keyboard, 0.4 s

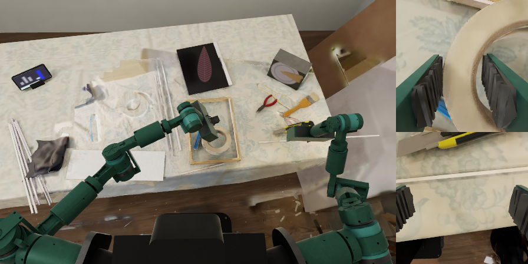R 439 1072 436, 0 97 22, 100 1 -3, 80. L 73 1072 483, 38 91 15, 36 0 -93, 32. Camera 1155, 1 92 40, 100 -1 0

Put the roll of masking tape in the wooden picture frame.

L> a2 f10 w1 x20
